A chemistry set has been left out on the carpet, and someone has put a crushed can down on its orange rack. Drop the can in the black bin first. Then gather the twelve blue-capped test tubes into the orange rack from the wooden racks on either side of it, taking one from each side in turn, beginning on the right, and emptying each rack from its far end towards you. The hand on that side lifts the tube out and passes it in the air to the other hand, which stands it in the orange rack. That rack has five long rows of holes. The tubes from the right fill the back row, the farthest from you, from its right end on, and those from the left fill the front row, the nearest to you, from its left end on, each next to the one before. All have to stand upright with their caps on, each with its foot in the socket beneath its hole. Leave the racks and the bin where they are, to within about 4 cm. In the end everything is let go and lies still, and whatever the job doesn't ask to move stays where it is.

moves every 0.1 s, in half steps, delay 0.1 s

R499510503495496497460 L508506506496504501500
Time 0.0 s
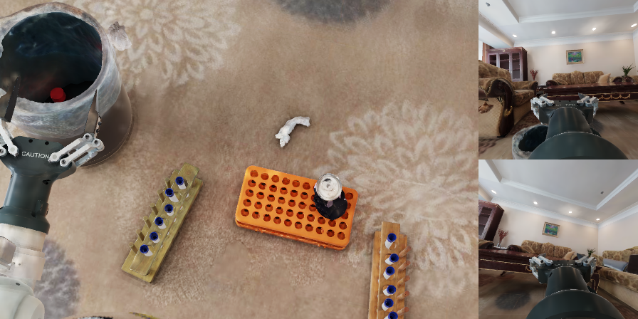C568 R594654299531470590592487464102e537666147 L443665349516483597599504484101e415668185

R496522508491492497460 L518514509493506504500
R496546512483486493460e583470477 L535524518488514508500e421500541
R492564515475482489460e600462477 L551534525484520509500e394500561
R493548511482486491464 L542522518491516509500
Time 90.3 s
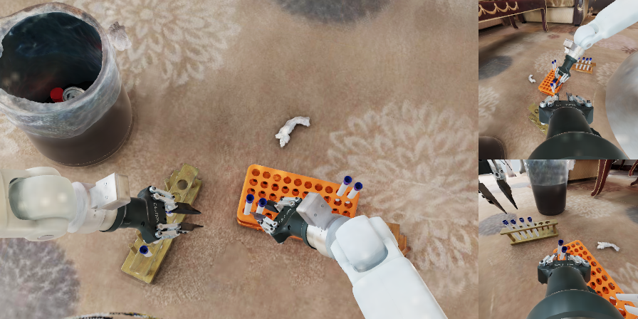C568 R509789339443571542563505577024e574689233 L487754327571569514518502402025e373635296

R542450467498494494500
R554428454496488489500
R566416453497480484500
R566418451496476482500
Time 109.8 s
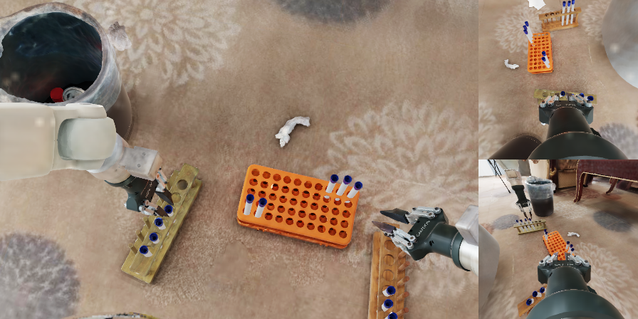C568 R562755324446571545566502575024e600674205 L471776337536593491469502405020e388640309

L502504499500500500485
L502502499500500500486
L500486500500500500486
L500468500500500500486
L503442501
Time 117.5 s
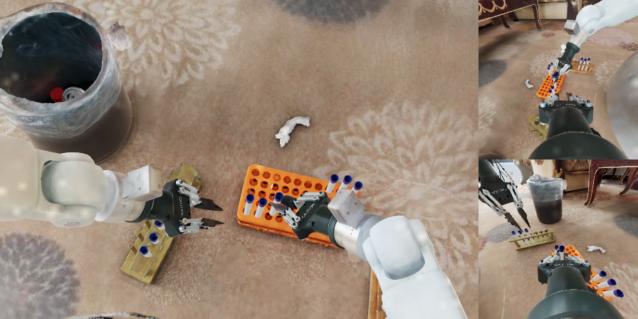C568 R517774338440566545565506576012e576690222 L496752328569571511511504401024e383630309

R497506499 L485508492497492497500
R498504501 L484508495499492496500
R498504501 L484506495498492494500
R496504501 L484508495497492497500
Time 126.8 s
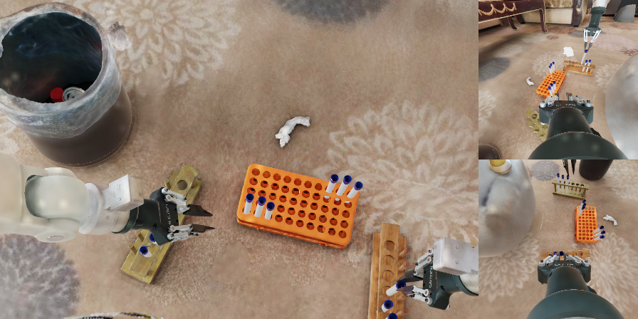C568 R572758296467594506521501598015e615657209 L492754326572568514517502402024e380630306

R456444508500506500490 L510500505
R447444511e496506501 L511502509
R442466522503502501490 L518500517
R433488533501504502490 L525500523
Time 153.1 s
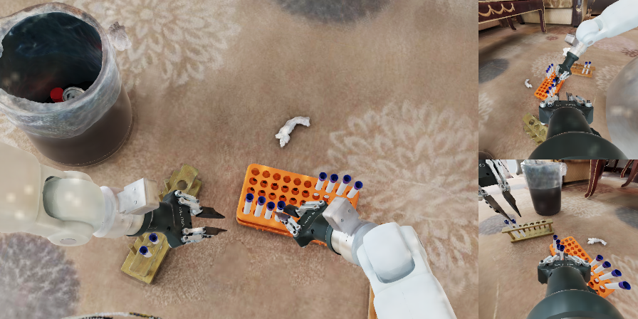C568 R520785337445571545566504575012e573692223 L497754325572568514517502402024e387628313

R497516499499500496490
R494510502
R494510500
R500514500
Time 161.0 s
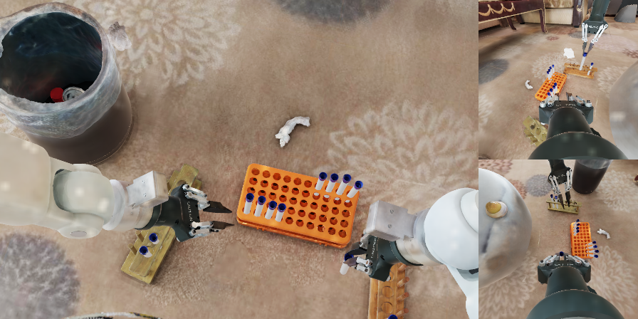C568 R548748304467594508527501596014e608667218 L500754328572568514517502402024e390629315

R475498546500504500490 L521498525
R470500554 L528500528
R458498565501504502490 L536498539
R475498546 L525498530
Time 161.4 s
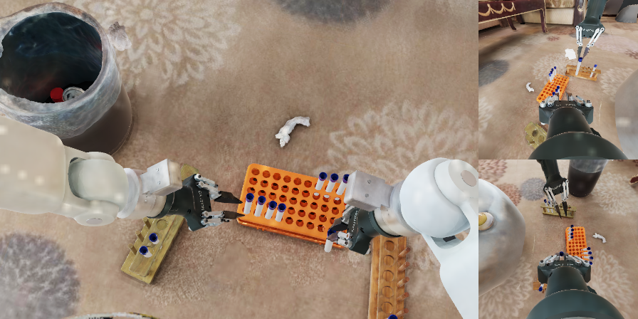C568 R541748315467594509529501596014e603671228 L505754332572568514517501402024e394630317

R475500544500504500490 L523500530e512512504
R470500554 L527500531e515514506
R458498565500504500490 L535498537
R475498546 L525500525
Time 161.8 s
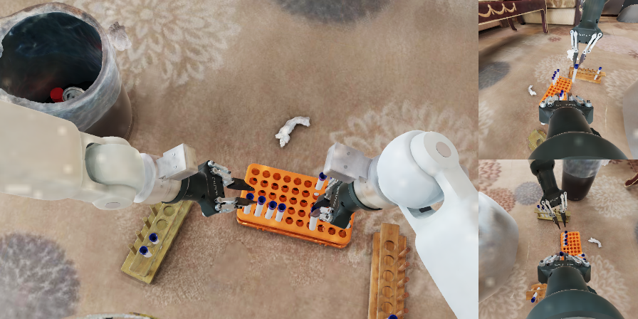C568 R534748327467594510531501595014e596674239 L512754339572568514517502402024e398632319

R478500541 L518500521
R479500543 L515502518
R474498542500502500490 L517500520
R482500534 L514500516
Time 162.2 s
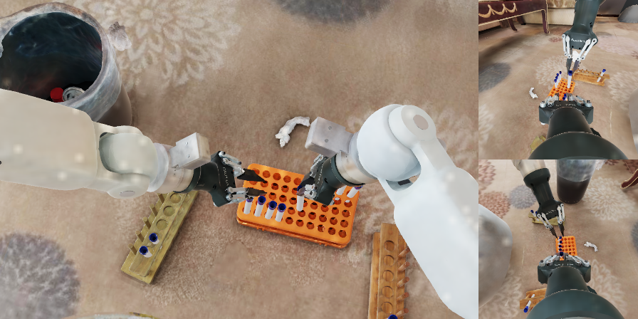C568 R529748334467594510532501595014e591674247 L515754343572568514517502402024e401633321

R486500528500504500490 L511500513
R489498523 L509498509
R491498518 L507498508
R492498515 L506498506
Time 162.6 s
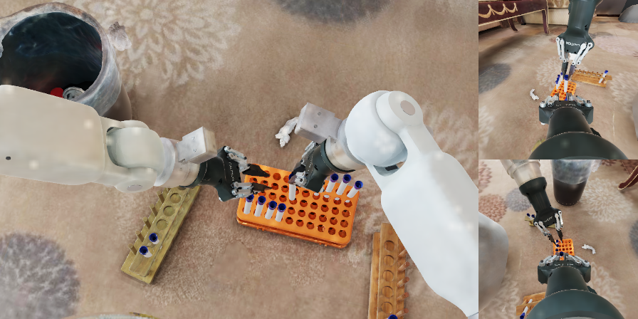C568 R525748340467594511534501594014e587675252 L518754345572568514517502402024e403633322

R492498515 L506498506
R492498515 L506498506
R492498515 L504498507
R494498515 L504498507
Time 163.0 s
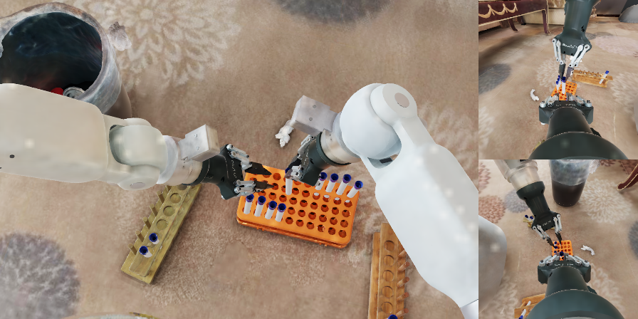C568 R524748343468594511534501594014e585674255 L518754346572568514517502402024e404634322

R497498509 L504498505
R499498504
hold
hold
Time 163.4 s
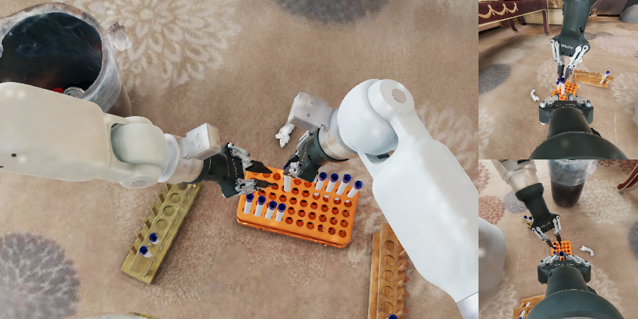C568 R523748344468594511534501594014e584674256 L519754347572568514517502402024e404634322

L511502501499500496500
L520504502499500492500
L528510501499500492500
L530512503499500492500
L531508504
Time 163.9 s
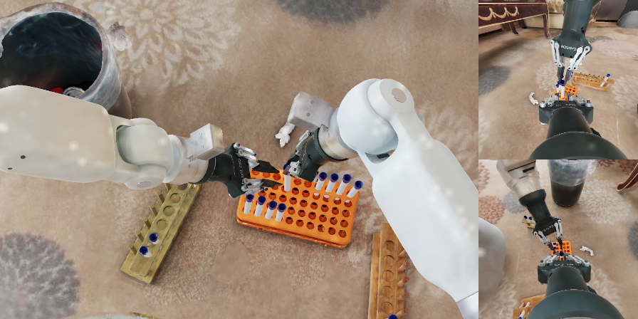C568 R523748344468594511534501594014e584674256 L522755347574565514517501402024e406636323

L525510504
L516506503500500500475
L506502500500500500475
L498502501500500500484
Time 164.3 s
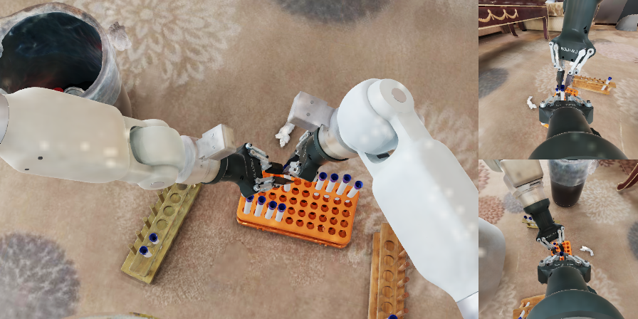C568 R523748344468594511534501594014e584674256 L528756348576563514517500401014e410639323

L499502498500500500489
R500500500500502500514 L499502498498500501489
R500500500500502500511 L499502498498500501489
R500500500500500500509
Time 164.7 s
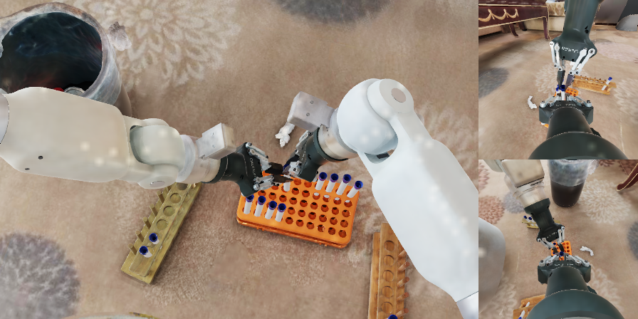C568 R523747344468594511534501594019e584674256 L528756348576563513517500402012e410639323

R501500497
R512488492 L503504501
R521478487 L506508504
R543484477505510509500 L514518510501500502490
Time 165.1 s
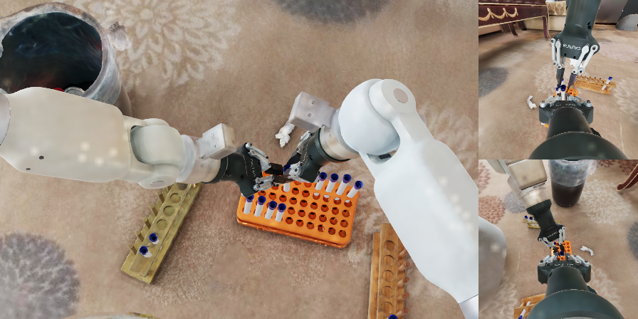C568 R524746343468594511534501594024e586674254 L528756348576564513517500401012e411639324

R555494469510518518500 L520524516
R547506470506514511500 L517518513501500502490
R537512473507514515500 L519526519501500504490
R540516476514518523500 L527536525500500506490
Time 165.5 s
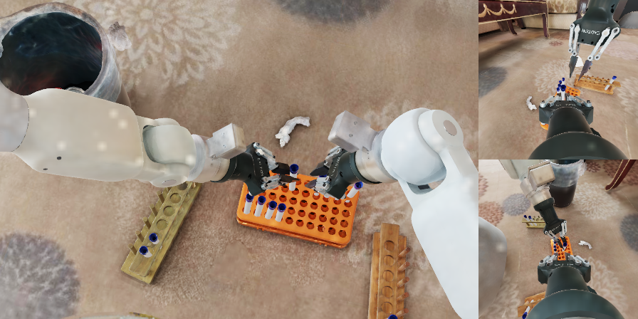C568 R533746338463591517542500591024e592676243 L531760350575564513517501401012e415642324

R547526472507516515500e497526417 L523528520e528526497
R537520473507516515500e489524423 L519528525501498504490e525528494
R534512480511516520500 L521534525501498504490
R544524473507516515500 L523528518499500504490
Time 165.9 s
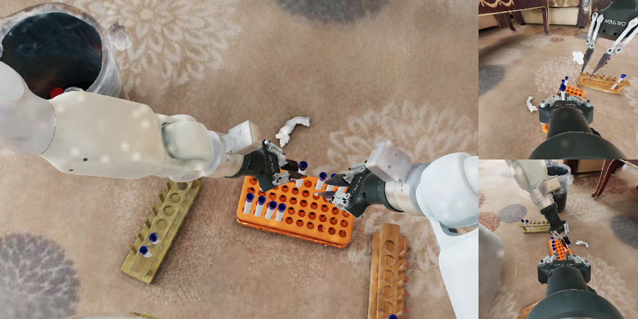C568 R539748335454584529551499586024e592681227 L535766354573567514517501401012e421647324

R535518480506514511500 L514520516
R528514482506512511500 L508514516
R527512485504510511500 L509512509501498502490
R523512486503508509500 L509510509
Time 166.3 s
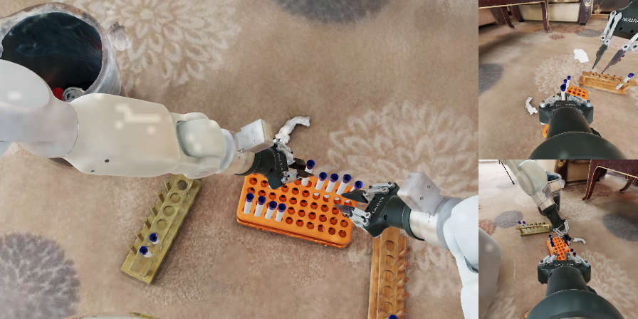C568 R546752331449577539560500580024e591682214 L539771357572568513517502401012e428650324

R521512489502508506500 L508508506
R516510491501506504500 L504506505
R515508493501504504500 L504504505
R516508492502504506500 L506504504
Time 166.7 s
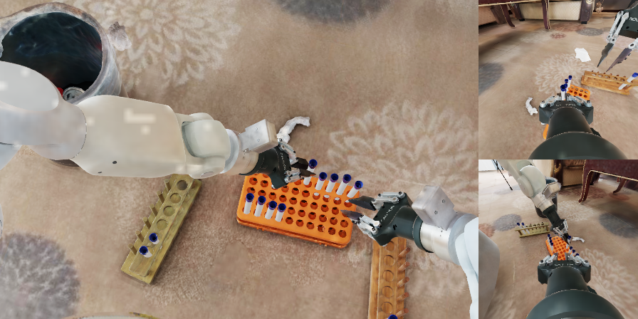C568 R549754329447573543563501577024e590683209 L541773358571569514517502402012e430651323

R518510490502506506500 L506504504501500502490
R514510491501506504500 L506504504
R509506495 L503500503
R504502499
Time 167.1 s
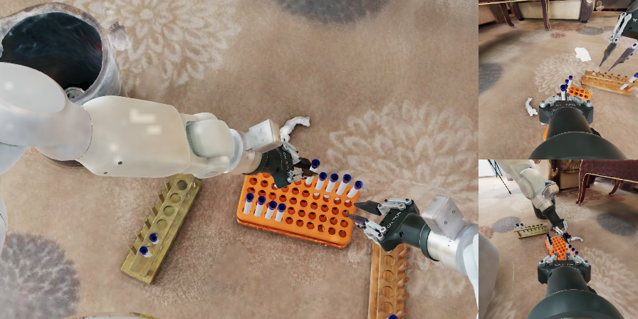C568 R551755328446571545566502575024e590683206 L542774358571569514517502402012e432652323

hold
hold
hold
hold
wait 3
